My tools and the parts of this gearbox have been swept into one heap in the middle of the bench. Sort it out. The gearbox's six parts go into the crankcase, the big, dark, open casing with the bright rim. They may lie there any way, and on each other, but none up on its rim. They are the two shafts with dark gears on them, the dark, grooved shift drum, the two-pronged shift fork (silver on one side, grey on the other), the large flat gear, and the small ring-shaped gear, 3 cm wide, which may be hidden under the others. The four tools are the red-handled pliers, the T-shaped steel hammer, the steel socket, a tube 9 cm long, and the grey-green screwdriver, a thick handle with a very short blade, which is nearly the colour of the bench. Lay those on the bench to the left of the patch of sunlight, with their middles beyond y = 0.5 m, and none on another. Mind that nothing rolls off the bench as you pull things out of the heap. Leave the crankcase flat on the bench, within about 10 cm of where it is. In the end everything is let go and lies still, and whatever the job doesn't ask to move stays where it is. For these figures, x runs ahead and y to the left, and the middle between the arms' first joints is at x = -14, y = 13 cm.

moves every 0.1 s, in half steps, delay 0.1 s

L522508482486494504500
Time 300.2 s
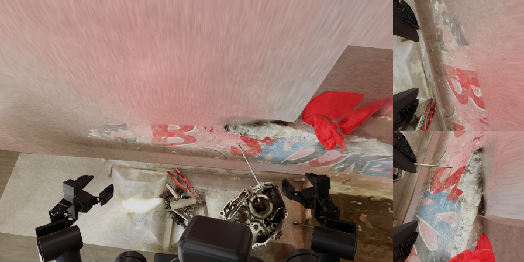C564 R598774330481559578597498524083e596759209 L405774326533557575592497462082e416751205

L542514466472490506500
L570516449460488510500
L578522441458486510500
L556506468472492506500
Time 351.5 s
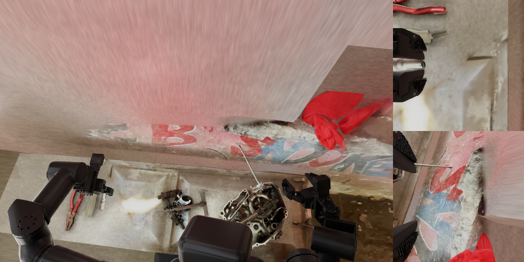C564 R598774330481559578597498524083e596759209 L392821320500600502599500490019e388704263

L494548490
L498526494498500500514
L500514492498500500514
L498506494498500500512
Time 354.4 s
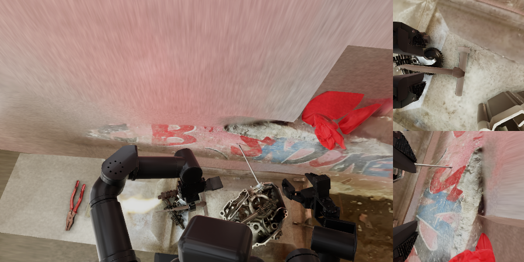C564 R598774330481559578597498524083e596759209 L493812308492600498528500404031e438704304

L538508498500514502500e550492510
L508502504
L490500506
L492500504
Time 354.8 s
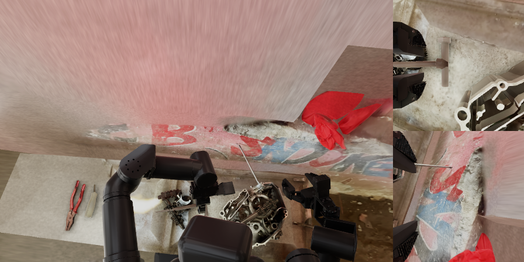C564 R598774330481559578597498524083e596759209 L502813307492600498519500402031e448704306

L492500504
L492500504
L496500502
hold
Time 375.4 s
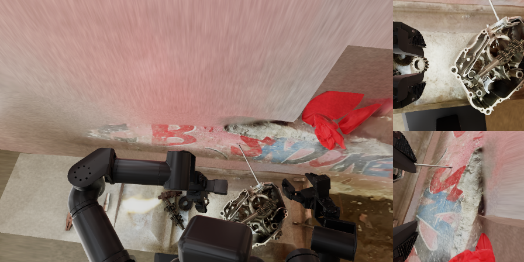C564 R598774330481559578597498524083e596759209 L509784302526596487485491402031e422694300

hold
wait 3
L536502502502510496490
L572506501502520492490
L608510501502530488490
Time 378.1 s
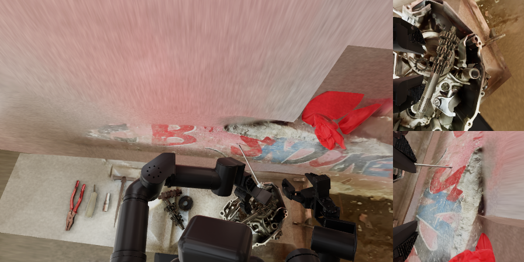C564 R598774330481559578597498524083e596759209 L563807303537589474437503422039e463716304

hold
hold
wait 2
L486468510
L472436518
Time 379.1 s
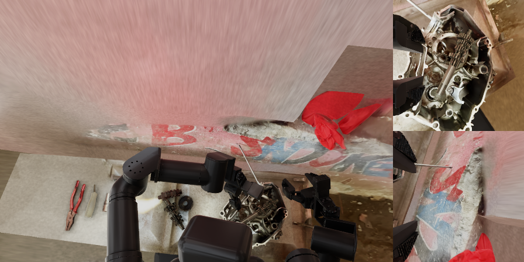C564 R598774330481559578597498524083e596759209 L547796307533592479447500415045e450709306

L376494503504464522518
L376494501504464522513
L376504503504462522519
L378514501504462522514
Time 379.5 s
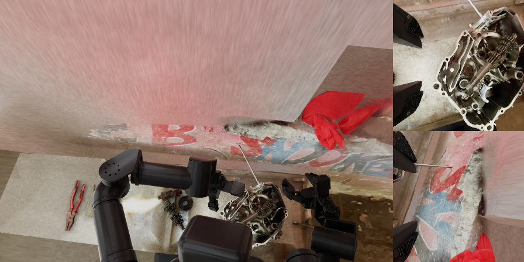C564 R598774330481559578597498524083e596759209 L521795309522597490471497404063e436709303

L386538499504466520514
L394556499502470518509
L406576495500474514507e462524474
L418588497502476512500e468516478
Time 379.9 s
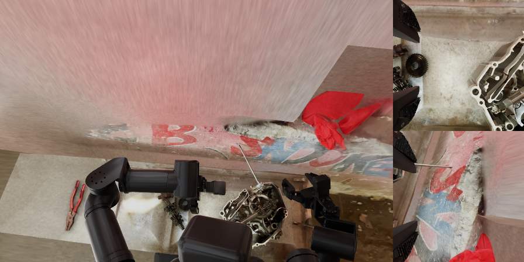C564 R598774330481559578597498524083e596759209 L499803310510599498494498400079e427716298

L430578499500480512500
L448566494498486510500
L476536496500494506500
L490514496e500496502
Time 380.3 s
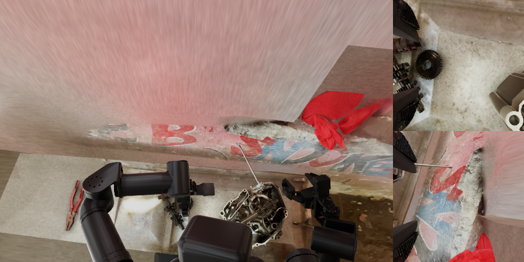C564 R598774330481559578597498524083e596759209 L487817310503600499506499400082e423719294

Le500490504
hold
L500500504
hold
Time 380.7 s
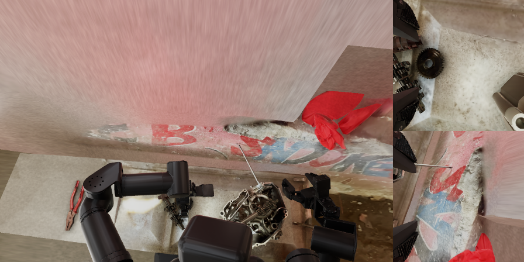C564 R598774330481559578597498524083e596759209 L486818309503600499507499400082e423719294

hold
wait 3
L500530502
L498560502
L494568496
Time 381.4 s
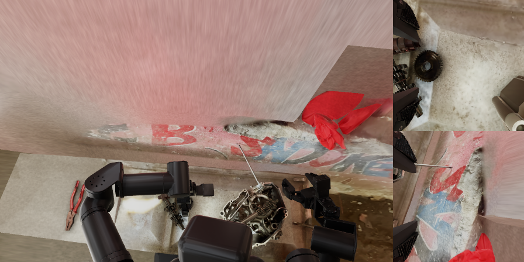C564 R598774330481559578597498524083e596759209 L487821311503600501507500400082e423720295

L496560492496498500500e512510502
L500546494e512504504
L496534498
L498518500500502500460
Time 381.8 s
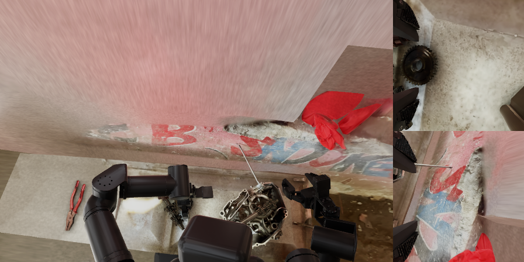C564 R598774330481559578597498524083e596759209 L486832310503600499508499400082e426722295

L498508498500502500460
L498502496500500500460
L500502498500500500460
L500502498500500500460
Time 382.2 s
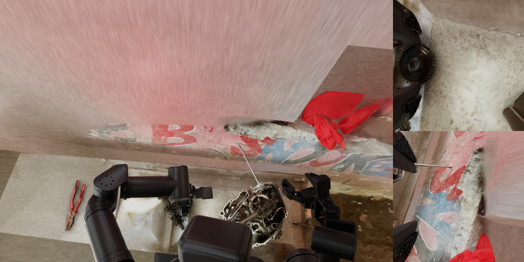C564 R598774330481559578597498524083e596759209 L486833310503600499507499400071e426723295

L500500496500500500460
hold
hold
hold
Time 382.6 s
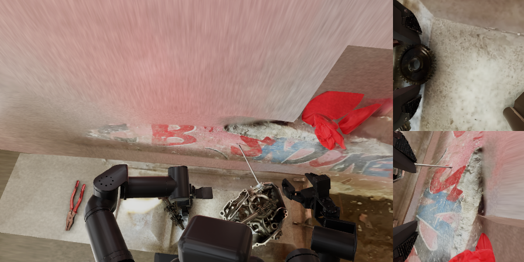C564 R598774330481559578597498524083e596759209 L486833310503600500507499400071e426722295

hold
L502476498
L506452500
L512418504
L514396508
L534390484500514492490e492428520
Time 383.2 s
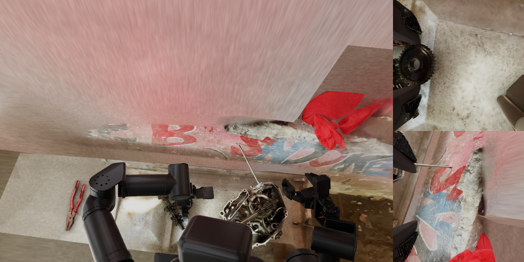C564 R598774330481559578597498524083e596759209 L487823308502600498507498400071e424719296

L552392466498530484490e494410524
L558398452498538484490
L558402444498538484490
L562406440498536482490
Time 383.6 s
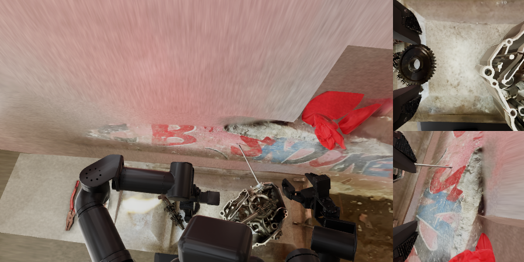C564 R598774330481559578597498524083e596759209 L496803298511599493487495401071e424705299

L564406444498536482490e514426514
L554422456498530486490e518432512
L540438470500524490490
L518468486502512496490
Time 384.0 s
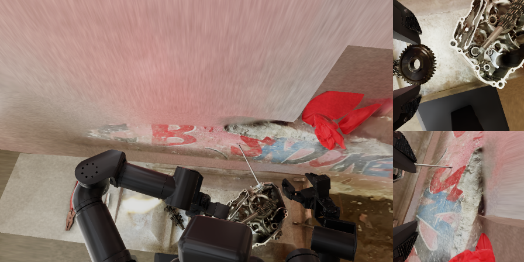C564 R598774330481559578597498524083e596759209 L507787286520597486465494407071e426695301

L510486500
L502496506
L502496506
L502496506
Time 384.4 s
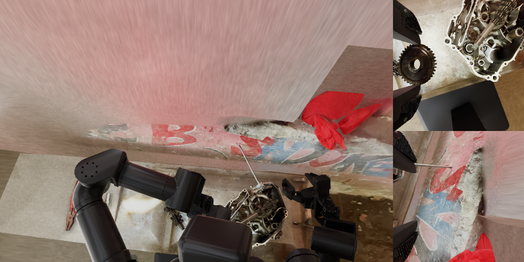C564 R598774330481559578597498524083e596759209 L509784285520597486461495408071e427692302

L502496504
L502498504
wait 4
L538504494498508496490
L576506487496514492490
L612512477496522488490
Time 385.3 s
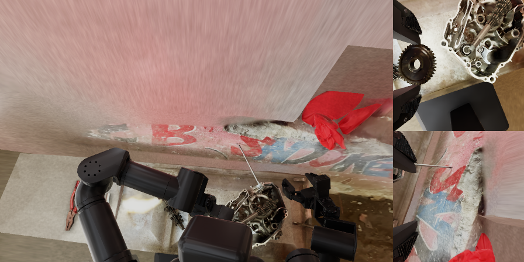C564 R598774330481559578597498524083e596759209 L514784285521597486458496409071e431693303

L626514473494526488490
L634516471494528488490
L632516475496526488490
L630520473496526488490
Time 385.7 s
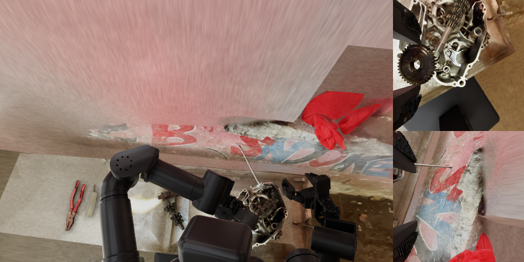C564 R598774330481559578597498524083e596759209 L540786281527594479442498418071e450697307

L626524473494526488490
L588552481496518494490e546680460
L560574480494506494490e515714432
L530588478494502496490e503660434
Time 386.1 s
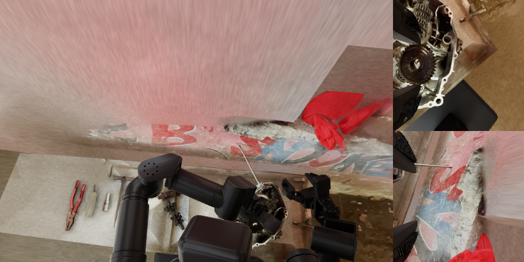C564 R598774330481559578597498524083e596759209 L560792279528592474430501429071e464714304

L514596480494498498490e502600450
L500576484
L498552492
L500526496500500500514
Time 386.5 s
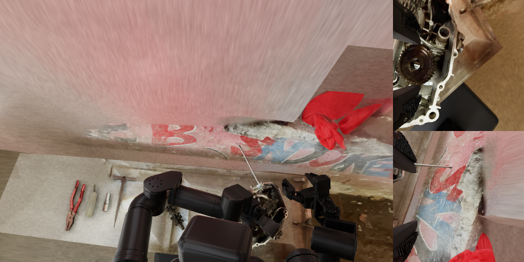C564 R598774330481559578597498524083e596759209 L563807277529591472430500428071e464733296

L498512494500502500510
L500504494500502500508
L500504496e500510494
L500502496e500510494
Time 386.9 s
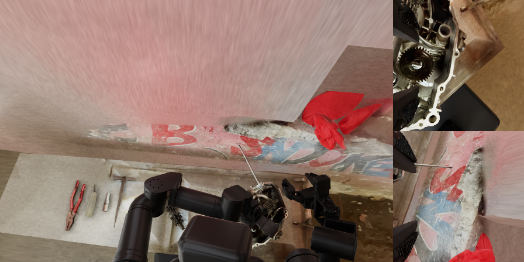C564 R598774330481559578597498524083e596759209 L563809277529591472430501429080e464734295

L500502494
hold
hold
L486464512
L474426524
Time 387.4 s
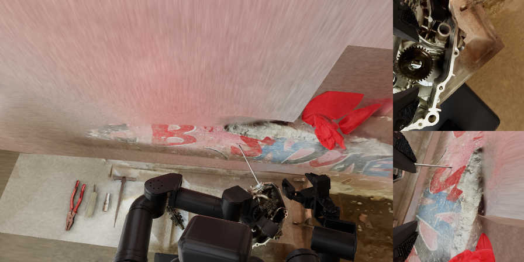C564 R598774330481559578597498524083e596759209 L562809276529591471430500429080e463734295

L438418538506502502500
L402432539512504508500
L372464535516508512500
L364484529518510514500
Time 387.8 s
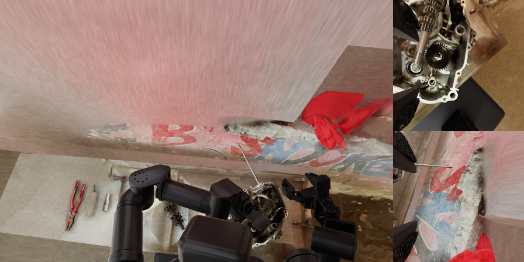C564 R598774330481559578597498524083e596759209 L548796282525593475428500430080e452726300

L356498525518510516493
L356498525518510516493
L356508525518510516491
L356518525518510516494
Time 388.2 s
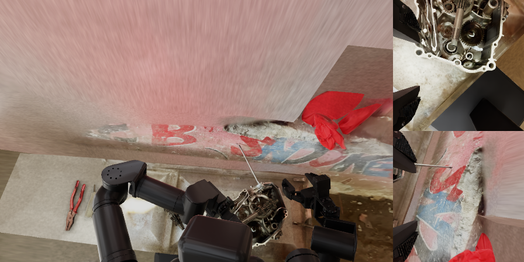C564 R598774330481559578597498524083e596759209 L520795287514598485424501435075e433715300

L360536523518510516495
L364550523516508514500
L370566517514508514500
L374574515514506514500
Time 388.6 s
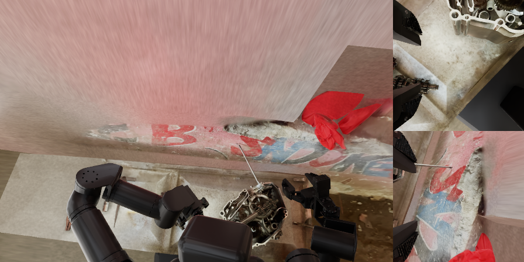C564 R598774330481559578597498524083e596759209 L493803292505600497419502441070e416706295

L398564509510506512500
L416552509508504512500e478488484
L456528508504502506500e492490496
L482510502
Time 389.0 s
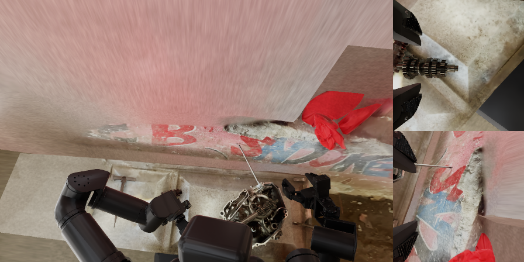C564 R598774330481559578597498524083e596759209 L476814294498600504417500444069e409704290

hold
hold
hold
L494530504502502500500
L494558506502504502500
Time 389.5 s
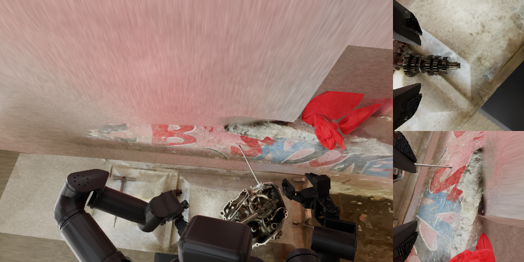C564 R598774330481559578597498524083e596759209 L475815295498600505417501444069e409704290

L492566498
L496556496
L498542498
L500534498
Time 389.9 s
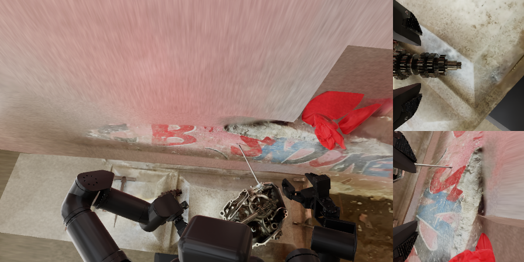C564 R598774330481559578597498524083e596759209 L473826296497600505417500445069e412709291

L502520496498500500460
L500508496498500500460
L502502498500500498460
L502500500500500500460
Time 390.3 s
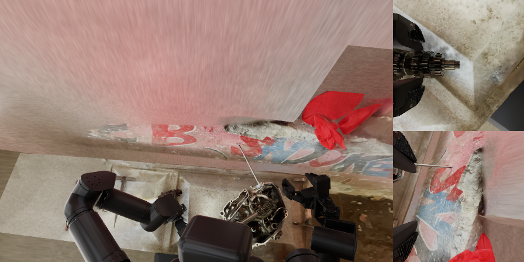C564 R598774330481559578597498524083e596759209 L473829296497600504417500445046e413711291

L502500500500500500460
L502502498500502500460
L502502498500502500460
hold
L504478496
L506454492
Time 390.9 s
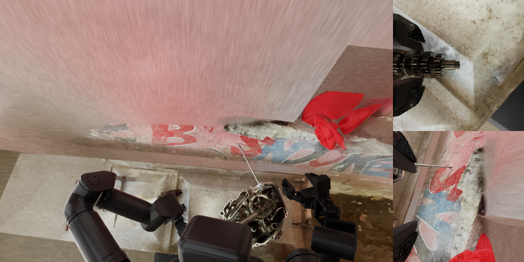C564 R598774330481559578597498524083e596759209 L473829296496600504416499445046e413710291

L512418494
L514398502
L532404504500482496490
L546420502496464492490
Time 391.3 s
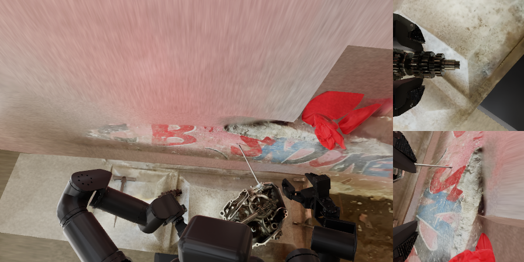C564 R598774330481559578597498524083e596759209 L475815293496600502418498443046e410705291

L562434494492454490490
L570440485490450490490
L578442483490450490490
L580444481490450490490
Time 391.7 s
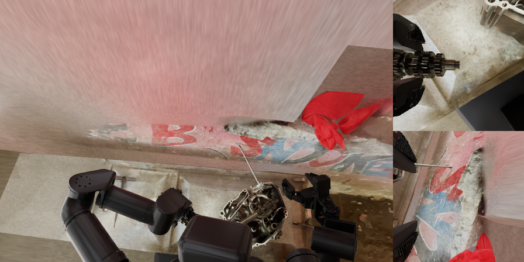C564 R598774330481559578597498524083e596759209 L484802291500600496441496419045e413710291

L578444483486452486490
L552464488492470490490
L550464492496466494490e558432554
L556452490494454498490e574418563
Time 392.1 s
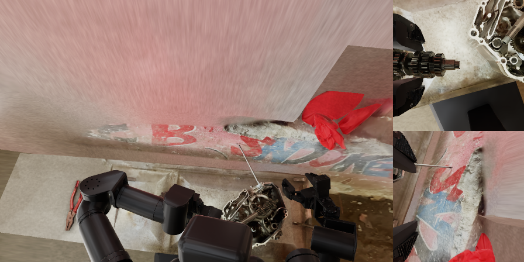C564 R598774330481559578597498524083e596759209 L496796288508599489464492407045e421719293

L580424485490438494490e576404563
L588408475488434492490e568390557
L596394469486430490490e558380552
L586396477488438492490e548396542
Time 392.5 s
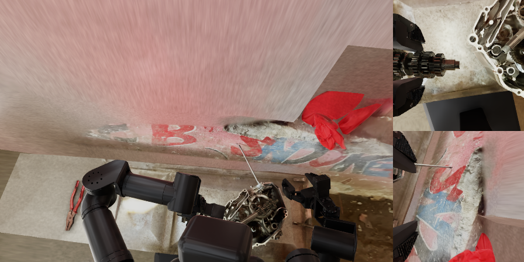C564 R598774330481559578597498524083e596759209 L499797287510599488476490404046e426713298

L566406489492446494490e536416530
L548426500494458498490e524438520
L528450506498474500490e516462512
L510482506500494500490
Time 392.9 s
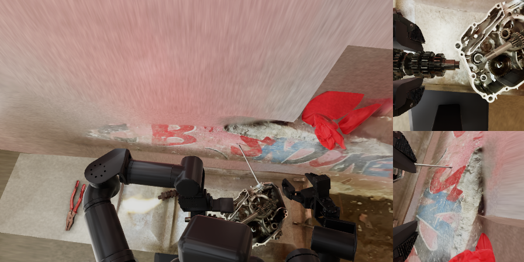C564 R598774330481559578597498524083e596759209 L508786285516598486499486401046e431703302

hold
L502496500
L504494500
L504494500
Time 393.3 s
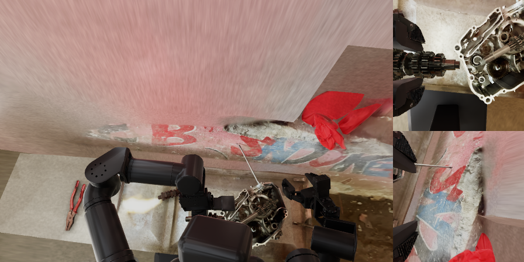C564 R598774330481559578597498524083e596759209 L509785285515598487500487401046e431701303

L502496500
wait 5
L536502498496484498490
L572506495494470496490
L604512493490458496490
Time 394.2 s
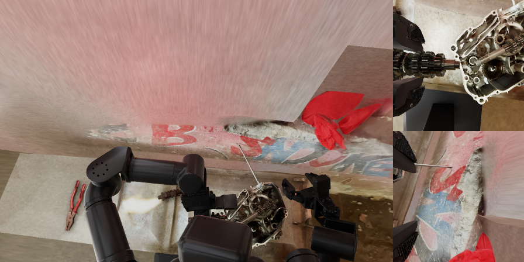C564 R598774330481559578597498524083e596759209 L514784285519597486507485401046e434701304

L616516491488452496490e568496515
L626516491488448494490e570506511
L622516491488448496490
L624516489486448496490
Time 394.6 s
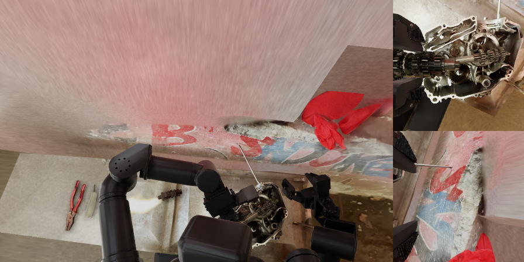C564 R598774330481559578597498524083e596759209 L539786284528595487539477411046e447702306

L626518483486450494490
L608526483488456494490
L588534485488462494490
L548554488492480498490
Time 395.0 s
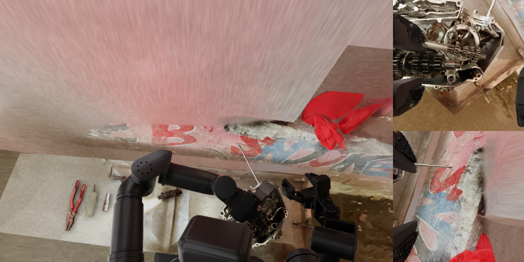C564 R598774330481559578597498524083e596759209 L562789283536593491565468431045e459711305

L518572490
L502566494e508552482
L500548494e500548482
L502522492498500500514
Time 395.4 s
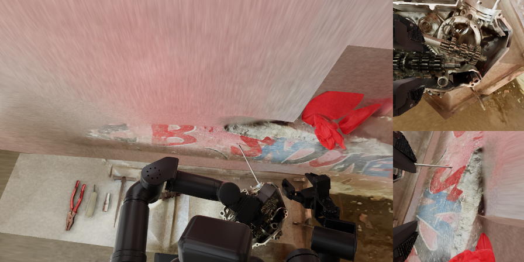C564 R598774330481559578597498524083e596759209 L566801283536593491569467436046e463719303

L502506496500500498512
L504500496500500498511
L498506496500500500505
L496508496
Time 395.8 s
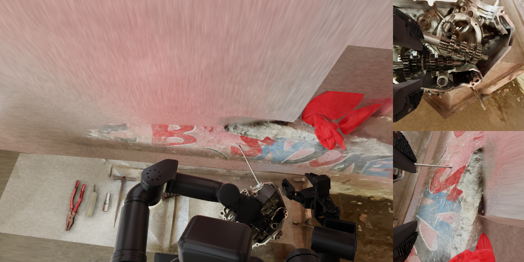C564 R598774330481559578597498524083e596759209 L567802282537592491569466436056e463722302

L496508496
L496506498
L496504498
L496504500
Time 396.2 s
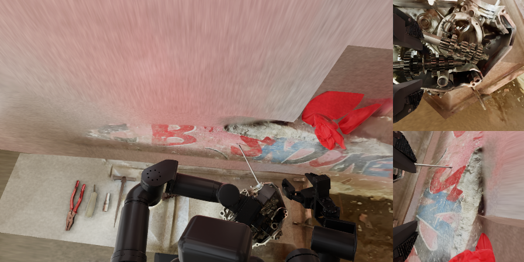C564 R598774330481559578597498524083e596759209 L567802282537592491569466436056e463723301

hold
hold
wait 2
L476470506500502502500
L452442514500504502500
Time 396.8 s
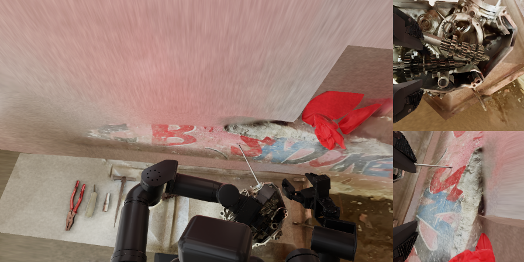C564 R598774330481559578597498524083e596759209 L565802282536593491569466436056e461722302

L416446539506512506500
L388472551508518510500
L374488557508520512500
L372494555508520514500
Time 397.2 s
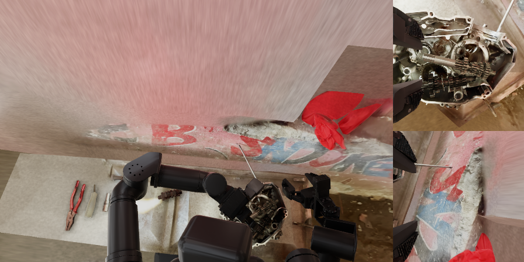C564 R598774330481559578597498524083e596759209 L547795288531595490564472428056e449714304

L370494557510520514500
L370494555510522514500
L372500555508522514500
L374506555508520514500
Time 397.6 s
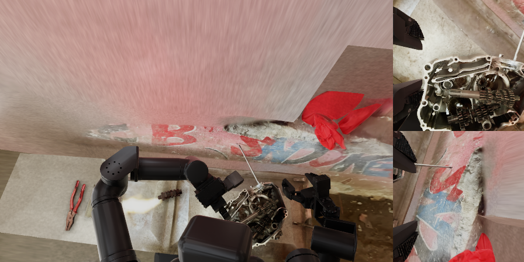C564 R598774330481559578597498524083e596759209 L521795298520598491554482418056e436705304

L374520555508518512500
L374528555508518512500
L380540549508520512500e454492480
L386550545508520512500e458492480
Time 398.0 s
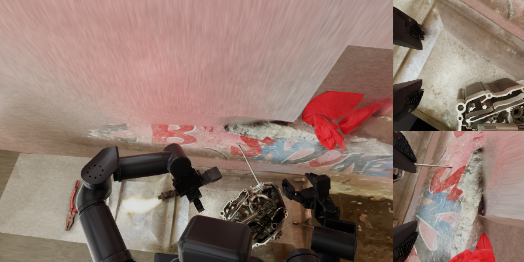C564 R598774330481559578597498524083e596759209 L496800308510599494543491410056e425702300

L384556545508518514500
L386558545506516512500
L408548533504514510500
L428540523504512508500
